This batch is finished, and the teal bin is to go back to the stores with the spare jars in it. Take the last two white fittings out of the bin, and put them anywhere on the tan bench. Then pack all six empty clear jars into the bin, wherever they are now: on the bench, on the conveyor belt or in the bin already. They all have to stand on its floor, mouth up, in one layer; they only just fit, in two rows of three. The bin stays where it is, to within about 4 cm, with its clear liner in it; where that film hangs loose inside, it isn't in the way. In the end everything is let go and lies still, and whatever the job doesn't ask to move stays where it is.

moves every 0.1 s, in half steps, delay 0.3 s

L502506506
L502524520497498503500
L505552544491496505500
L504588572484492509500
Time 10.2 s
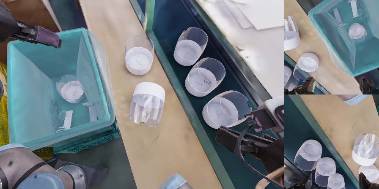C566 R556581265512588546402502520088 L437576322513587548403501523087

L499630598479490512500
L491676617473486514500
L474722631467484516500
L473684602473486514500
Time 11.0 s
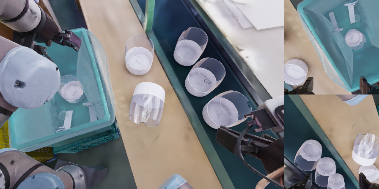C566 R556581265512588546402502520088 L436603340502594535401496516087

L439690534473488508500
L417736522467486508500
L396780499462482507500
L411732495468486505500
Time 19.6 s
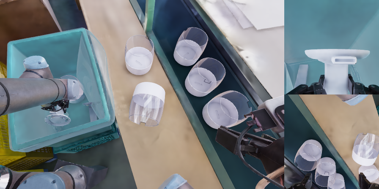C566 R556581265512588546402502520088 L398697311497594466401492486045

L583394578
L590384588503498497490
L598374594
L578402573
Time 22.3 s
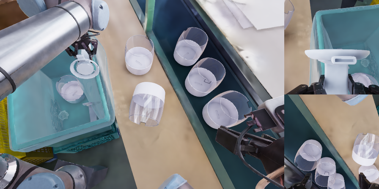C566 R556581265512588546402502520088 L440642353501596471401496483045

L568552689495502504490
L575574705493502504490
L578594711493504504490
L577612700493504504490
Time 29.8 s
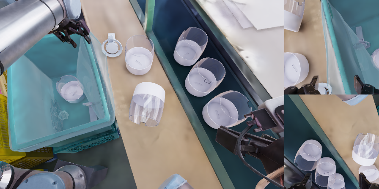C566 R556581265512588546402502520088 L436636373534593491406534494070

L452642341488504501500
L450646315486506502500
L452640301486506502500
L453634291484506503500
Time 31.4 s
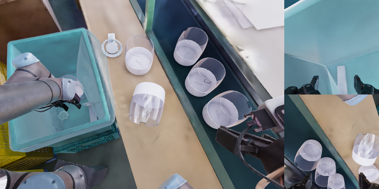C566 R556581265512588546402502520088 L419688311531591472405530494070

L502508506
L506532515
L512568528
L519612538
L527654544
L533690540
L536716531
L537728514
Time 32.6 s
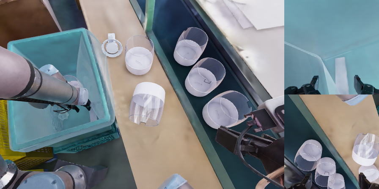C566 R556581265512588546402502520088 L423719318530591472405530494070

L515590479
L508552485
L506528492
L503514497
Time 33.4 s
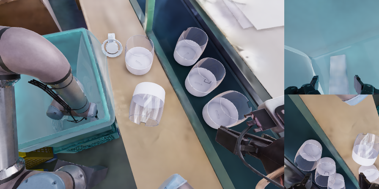C566 R556581265512588546402502520088 L427746314531591473405530493070

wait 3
L500502500
L500504500
L500506500
L500508500
L500508500
L500508500
L500508500
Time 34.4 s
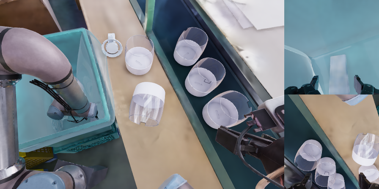C566 R556581265512588546402502520088 L427747314531591472405530493070

L500508500
L500508500
L500508500
L500508500
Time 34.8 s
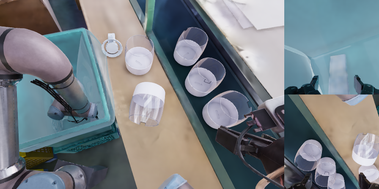C566 R556581265512588546402502520088 L427747314531591472405530493070

L500508500
L500508500
L500508500
L500508500
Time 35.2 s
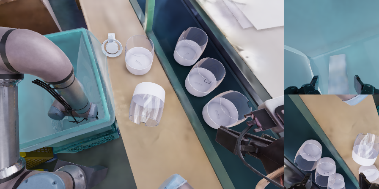C566 R556581265512588546402502520088 L427748314531591472405530493070

L500510500
L500508500
L500508500
L500508500
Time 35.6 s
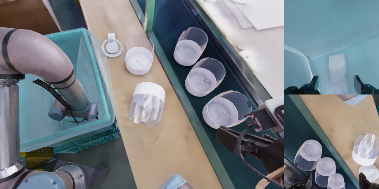C566 R556581265512588546402502520088 L427749314531591472405530493070

L500508500
L500508500
L500508500
L500508500
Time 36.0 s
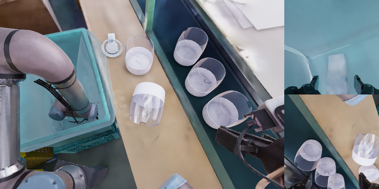C566 R556581265512588546402502520088 L427750314531591472405530493070

L500508500
L500508500
L502508499
L502508499
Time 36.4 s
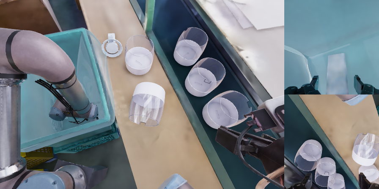C566 R556581265512588546402502520088 L427751314531591472405530493070

L500508500
L500508500
L500508500
L500508500
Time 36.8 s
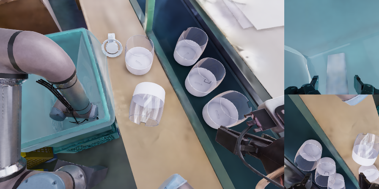C566 R556581265512588546402502520088 L428752314531591472405530493070

L499508498
L499508498
L500508500
L500508500
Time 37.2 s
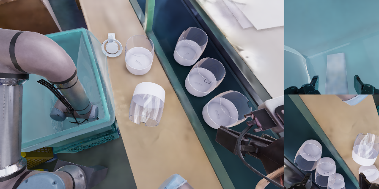C566 R556581265512588546402502520088 L428753314531591472405530493070

L500508500
L500506500
L500506500
L500506500
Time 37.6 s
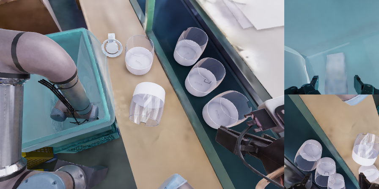C566 R556581265512588546402502520088 L428754314531591472405530493070

L500508500
L500506500
L500506500
L500506500
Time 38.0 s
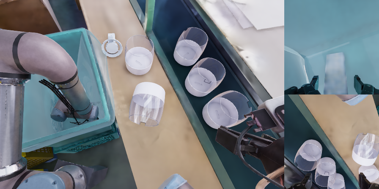C566 R556581265512588546402502520088 L428755314531591472405530493070

L500506500
L500506500
L500504500
hold
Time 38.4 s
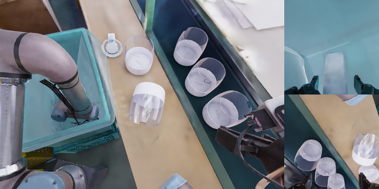C566 R556581265512588546402502520088 L428756314531591472405530493070

hold
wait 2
L500500500500498500460
L500500500500498500460
L500500500500498500460
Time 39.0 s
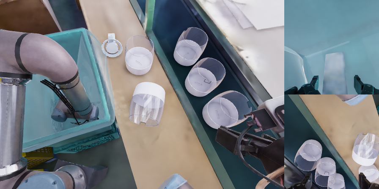C566 R556581265512588546402502520088 L428756314531591472405530493070

hold
L499494498500500500460
L495488497500500500460
L496468499500500500460
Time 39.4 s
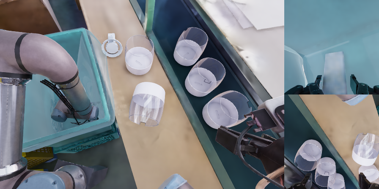C566 R556581265512588546402502520088 L428756314531591473405530493051

L496448499500500500460
L496412501
L498384501
L498358501
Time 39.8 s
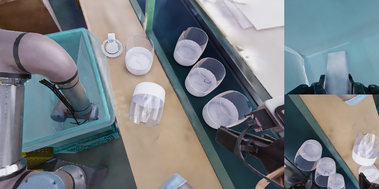C566 R556581265512588546402502520088 L427755314531591473405530493044

L498340499
L498330499
L498324499
L497322497
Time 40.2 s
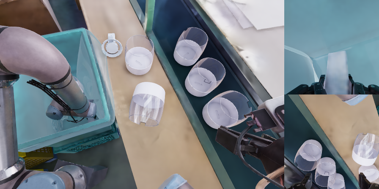C566 R556581265512588546402502520088 L427742314531591473405530492044

L497320497
L497320497
L499318496
L499318496
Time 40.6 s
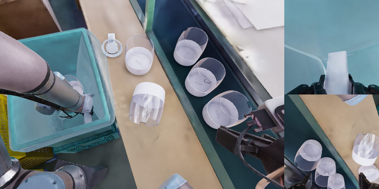C566 R556581265512588546402502520088 L427721314531591473405530492044

L499318496
L498318499
L498318499
L498318499
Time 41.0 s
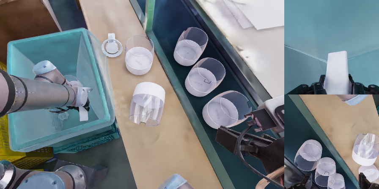C566 R556581265512588546402502520088 L427700314531591473405530492044

L499318498
L499360496
L499404496
L499444496
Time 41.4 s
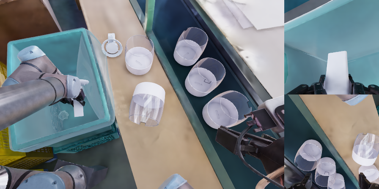C566 R556581265512588546402502520088 L427681314531591473405530492044

L498472499
L498486501
L498492501
L498496501
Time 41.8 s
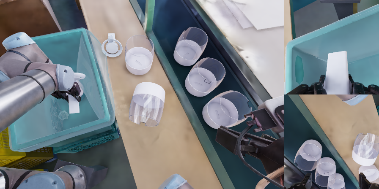C566 R556581265512588546402502520088 L427665314531591473405530492044

hold
hold
hold
hold
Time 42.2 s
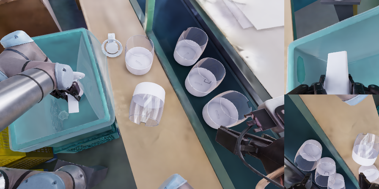C566 R556581265512588546402502520088 L427664314531591473405530493044

L503498510
L509488539503498503490
L518474582506496507490
L532456632509494510490
L549438682514492513490
L567420722517490514490
L557434681514490513490
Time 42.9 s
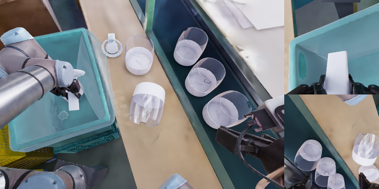C566 R556581265512588546402502520088 L428662318530592474405529492044

L573426700516488512490
L588418714518486511490
L609406737520484513490
L591424690517488510490
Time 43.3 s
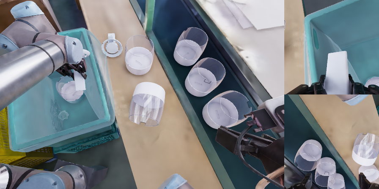C566 R556581265512588546402502520088 L434654341526595481403524490044

L602422691519486509490
L608422683519486507490
L616420683521486506490
L616422670518486505490
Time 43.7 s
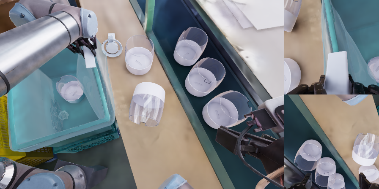C566 R556581265512588546402502520088 L444644367522597490403521487044

L607432644516488504490
L583450605513490502490
L557468567509492502490
L534482538504496501490
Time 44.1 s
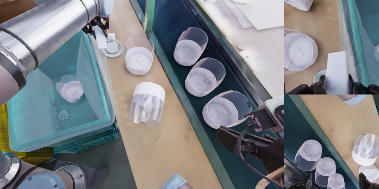C566 R556581265512588546402502520088 L457634389520598499403519483044

L520492519
L511498509
L507500504
L504502501
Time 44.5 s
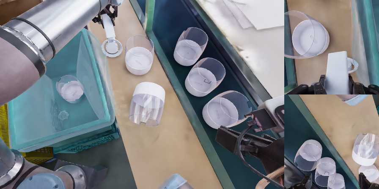C566 R556581265512588546402502520088 L464629399519598504404519480044

L504502499
hold
hold
hold
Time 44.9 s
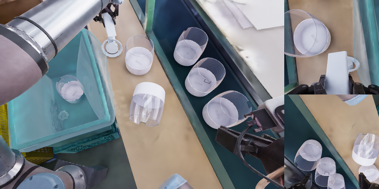C566 R556581265512588546402502520088 L465629400519598505404519480044

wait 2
L505510509
L524532531494498495490
L547566561487498491490
L573606593481496485490
L592648617474494481490
L603686626470494477490
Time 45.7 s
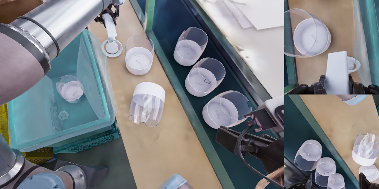C566 R556581265512588546402502520088 L466631401519598503404519480044

L581654599476494482490
L579668592476494482490
L571670579476494482490
L566668568476494482490
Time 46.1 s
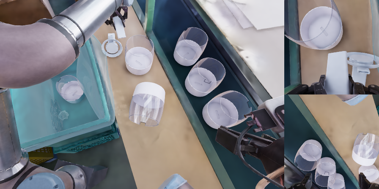C566 R556581265512588546402502520088 L477646413526596494406524476044

L551642552481494485490
L533600534486496489490
L518560520492496494490
L507530510
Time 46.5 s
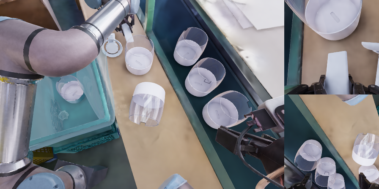C566 R556581265512588546402502520088 L486666423533593486408528471044

L502514506
L499506504
L499502502
hold
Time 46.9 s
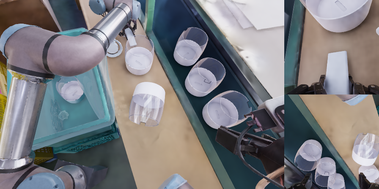C566 R556581265512588546402502520088 L490676426537591482410530469044

hold
hold
L500500500
L500504500
